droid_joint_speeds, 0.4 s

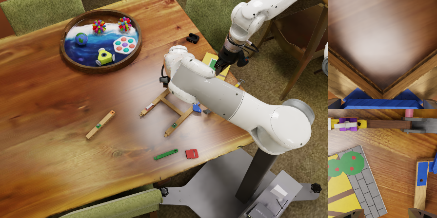R joints 37 -57 -37 -116 7 -19 54, 357 -37 184, 9 15 -98, -4 99 15, 31. L joints -17 -71 53 -81 61 -32 0, 513 72 37, 19 -18 -97, 68 73 0, 58. Camera -33 693 1204, 36 -36 -86, -71 -70 0

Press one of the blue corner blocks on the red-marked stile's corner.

[0.00, 0.00, 0.00, 0.00, 0.00, 0.00, 0.00, 0.61, 0.03, -0.01, 0.00, 0.02, 0.01, 0.01, 0.00, 0.36]
